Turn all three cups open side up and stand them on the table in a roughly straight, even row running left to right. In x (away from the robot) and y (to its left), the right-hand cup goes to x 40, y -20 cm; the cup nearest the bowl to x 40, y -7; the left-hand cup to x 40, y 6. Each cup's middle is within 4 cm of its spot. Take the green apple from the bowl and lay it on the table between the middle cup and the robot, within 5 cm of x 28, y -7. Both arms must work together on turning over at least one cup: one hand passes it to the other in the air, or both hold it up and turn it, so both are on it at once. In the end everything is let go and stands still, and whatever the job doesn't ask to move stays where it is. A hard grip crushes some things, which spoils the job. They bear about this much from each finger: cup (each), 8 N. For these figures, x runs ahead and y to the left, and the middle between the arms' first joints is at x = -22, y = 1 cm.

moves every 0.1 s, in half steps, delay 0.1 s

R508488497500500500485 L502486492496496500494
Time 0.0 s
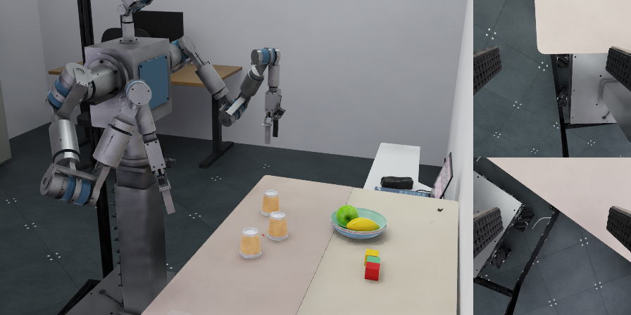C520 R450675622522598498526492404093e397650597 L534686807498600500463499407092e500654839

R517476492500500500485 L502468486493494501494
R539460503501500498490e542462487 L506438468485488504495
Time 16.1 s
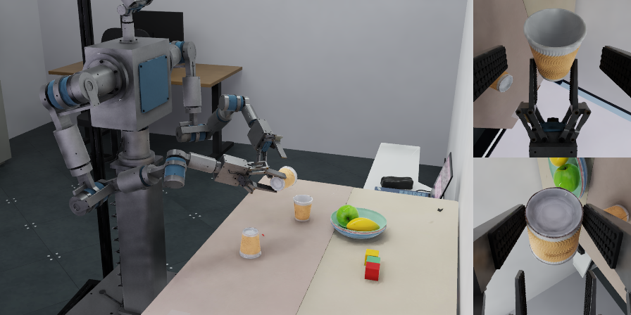C520 R534675675589536529457587525055e388679667 L533671689530540413544414476084e464676818

L515518458
L511510472
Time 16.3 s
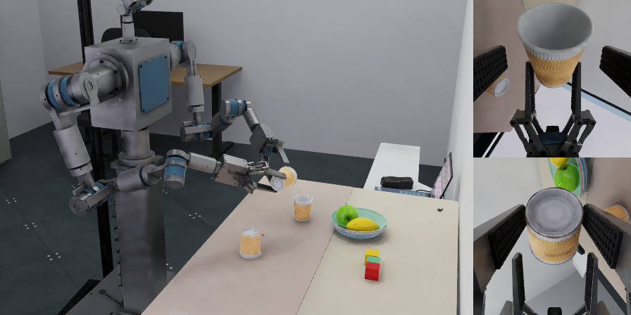C520 R534675675589536529457587525055e388679667 L535673684530540414544414475084e467675817

L507506481
L504504486e530490512
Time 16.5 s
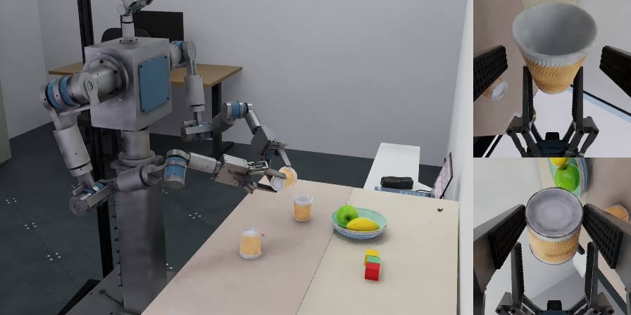C520 R534675675589536529457587525055e388679667 L536674681530540414544414475084e469674816

L504504491e535490519
L504504495
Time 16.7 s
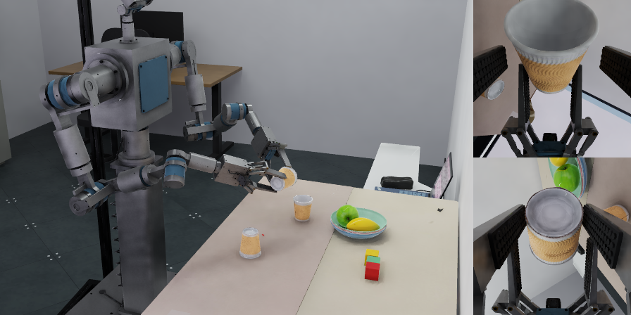C520 R534675675589536529457587525055e388679667 L536674680530540413544414476084e471673817

L502502496500500500477
L501502498500500500477
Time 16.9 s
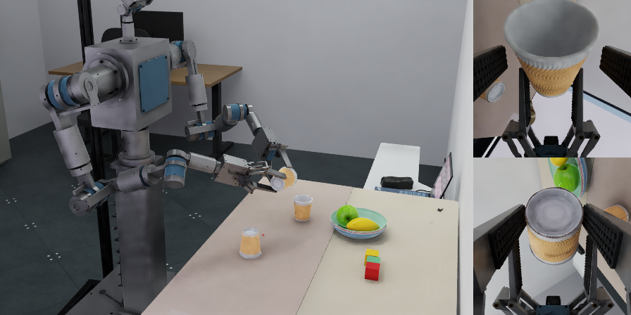C520 R534675675589536529457587525055e388679667 L537675679530540413544413475077e472673818

L501500498500500500485e515496509
Le515496509
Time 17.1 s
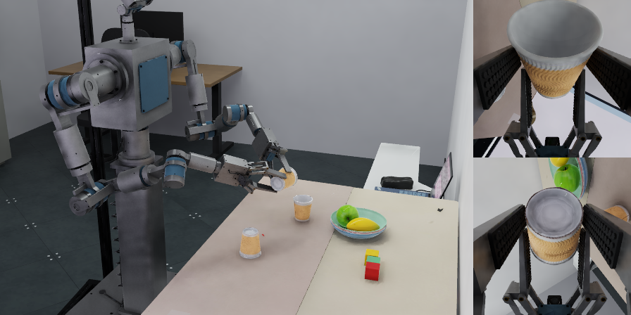C520 R534675674589536529457587525055e388679667 L537675679530540414544413475063e473672818

hold
hold
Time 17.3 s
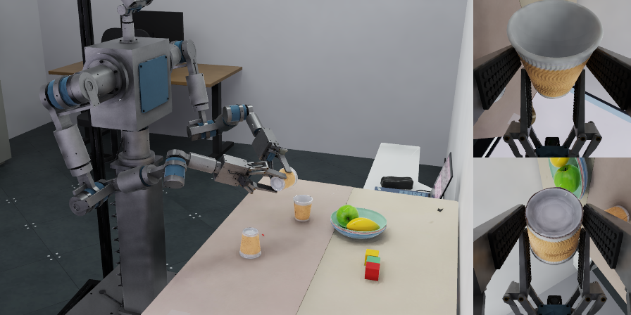C520 R534675674589536529457587525055e388679667 L537675679530540414544413475063e474672819

hold
R498500499500500500523
